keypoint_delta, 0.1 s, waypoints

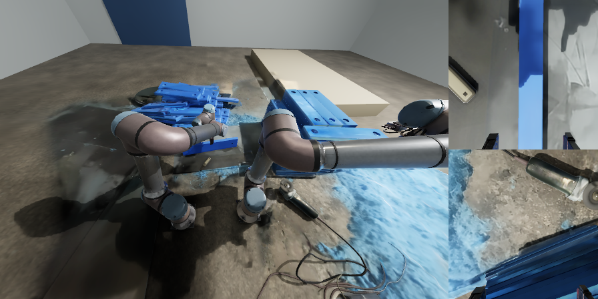R 707 434 340, 9 97 24, -93 0 37, 87. L -81 772 731, 0 100 0, -25 0 97, 65. Camera 893, 3 77 64, 100 -4 0

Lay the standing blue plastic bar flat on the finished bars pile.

R499500500497499501506500499 L500523501501501494499500503
